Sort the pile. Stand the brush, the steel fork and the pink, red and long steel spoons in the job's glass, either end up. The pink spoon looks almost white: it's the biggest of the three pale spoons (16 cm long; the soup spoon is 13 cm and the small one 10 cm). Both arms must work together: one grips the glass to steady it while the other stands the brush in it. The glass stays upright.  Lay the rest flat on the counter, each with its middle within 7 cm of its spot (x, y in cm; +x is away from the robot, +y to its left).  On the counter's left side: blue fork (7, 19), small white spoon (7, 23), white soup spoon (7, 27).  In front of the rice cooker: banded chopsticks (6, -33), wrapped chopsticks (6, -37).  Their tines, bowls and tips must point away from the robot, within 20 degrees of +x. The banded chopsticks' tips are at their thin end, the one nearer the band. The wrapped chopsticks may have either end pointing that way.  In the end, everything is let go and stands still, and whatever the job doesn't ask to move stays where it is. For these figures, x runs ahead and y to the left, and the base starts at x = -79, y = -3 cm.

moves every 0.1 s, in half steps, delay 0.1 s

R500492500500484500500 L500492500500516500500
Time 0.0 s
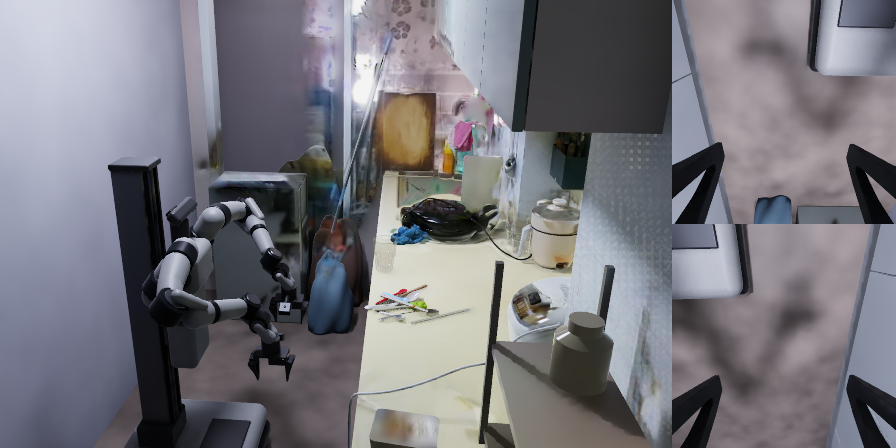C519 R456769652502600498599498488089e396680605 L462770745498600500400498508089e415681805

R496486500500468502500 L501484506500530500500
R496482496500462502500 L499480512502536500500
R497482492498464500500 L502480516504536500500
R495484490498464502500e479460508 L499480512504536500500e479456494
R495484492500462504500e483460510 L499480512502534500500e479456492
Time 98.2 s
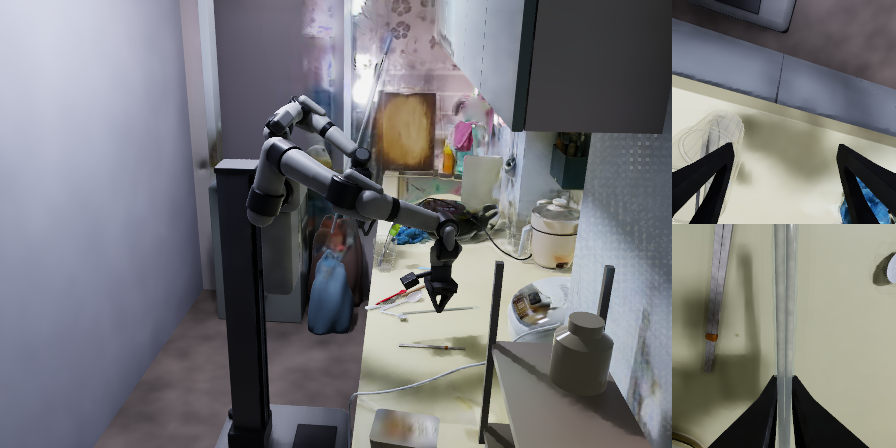C519 R576696625500600499484501599010e510607620 L530687756501600499483501599075e472585793

R486506455502514500491 L495506452502514502494
R485506449502516500491 L498506442502516500494
R480508440502518500491 L496506422500522502500
R484506455502512500491 L499502448500516502500
R486506457502512500491 L499504450502514502494
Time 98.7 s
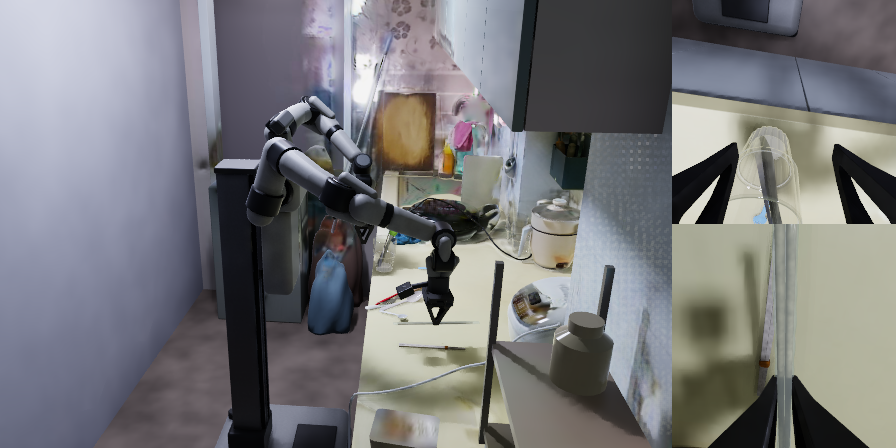C519 R572698612500600499496501600010e507608616 L529689742500600499497501600068e482585790

R485508449502514498491 L498504438502516500493
R480514440502518498491 L496504420500522500500
R486508455502514500491 L495504446500516502500
R493522473502508500491 L495504448502516502494
R498540484502506498491 L496504438502518502494
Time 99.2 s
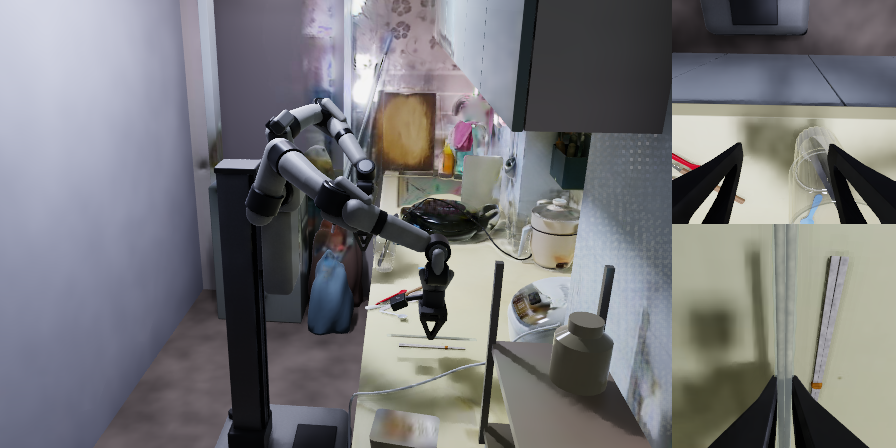C519 R567701599499600499508501600010e504610613 L529690728500600499510501599060e493585786

R495556486502506500491 L496504420500522500500
R495540494 L495504446500514500500
R502520504 L495506448500514502494e542518480
R509512509e497514492 L500506438502516502493e551522471
R511510507e497514492 L500506422500520502500
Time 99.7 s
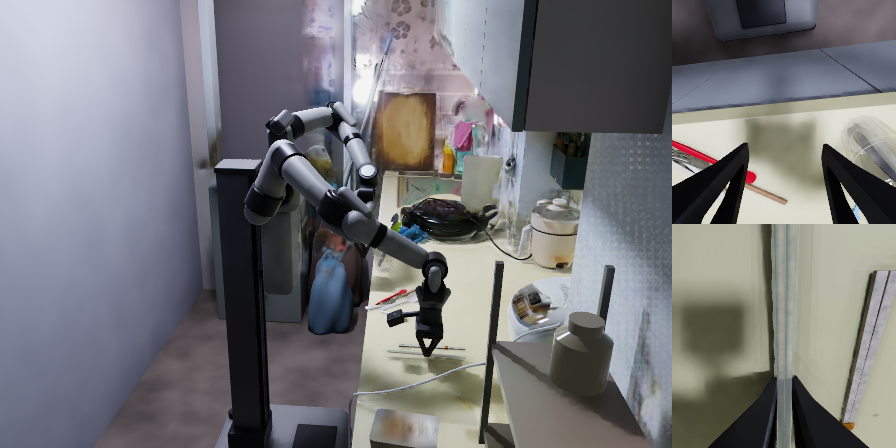C519 R566711596499600499511501599010e505616613 L529690713500600499524501597051e504588780

R496512504 L499506452500512502500
R490512497 L505504453502510500494
R496504498 L510506441502514500494
R500500500 L512504420500518500500
L501504450500512502500
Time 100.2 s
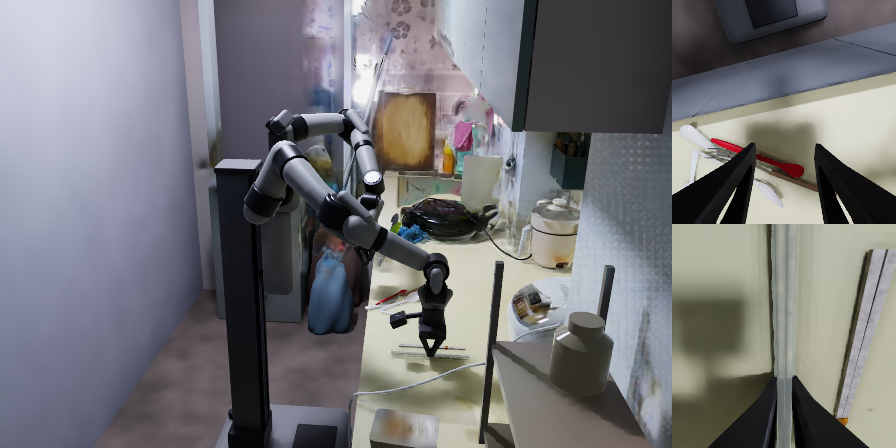C519 R567713597500600500511500599010e506618613 L531692695500600499537501593042e517593769

R500500500502500500514 L505506453502512502494
R500500500500500500514 L514506442502512500494
R498500502500500500512 L519504424500514500500
R500498504e493504491 L503502449500512502500
R504476504e489492487 L511504453502510502494
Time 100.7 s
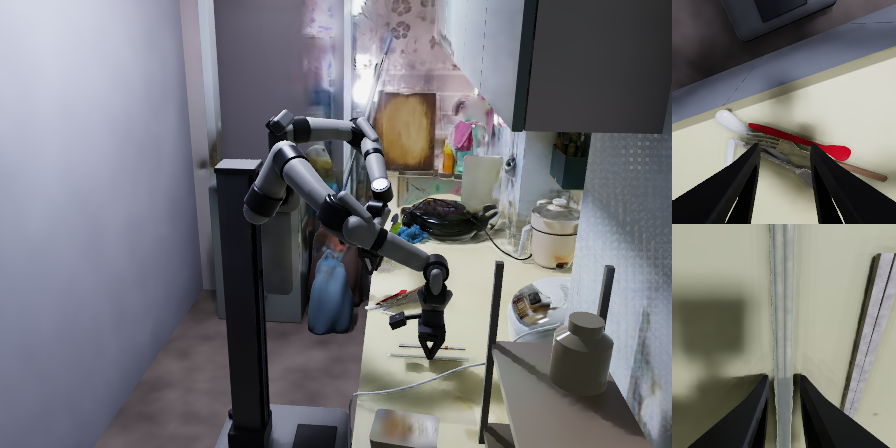C519 R567713597500600500510500599022e505617612 L534693681500600499546501589036e525599757

R498456500 L523504446502510500494
R498444496 L527504427500512500500
R506450499 L509504451500510502500
R504454500 L514504452500508500495
R498452500 L523506446502510500494
